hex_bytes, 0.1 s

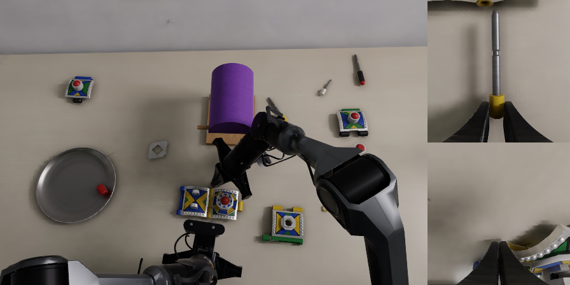R -14 851 289, -51 82 -25, 43 -1 -91, 0. L -41 845 105, 5 96 27, 99 0 -17, 12. Camera 872, -2 90 43, 100 3 0

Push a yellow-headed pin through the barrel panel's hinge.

7FB815810800800800FFF8117FE80F800800800FFF
